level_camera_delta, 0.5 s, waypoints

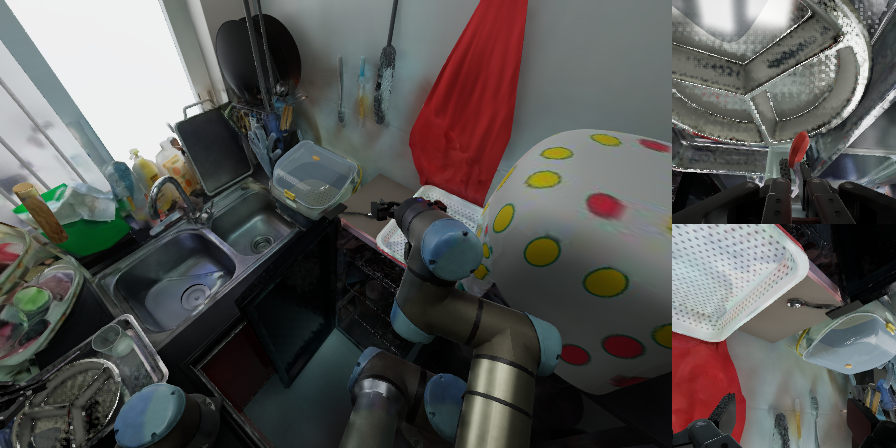R 147 486 495, -3 52 85, -100 -1 -3, 88. L -735 804 181, 43 63 64, -83 0 56, 9. Camera 1104, 0 75 66, 100 0 0

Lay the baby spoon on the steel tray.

L504530506500500500491
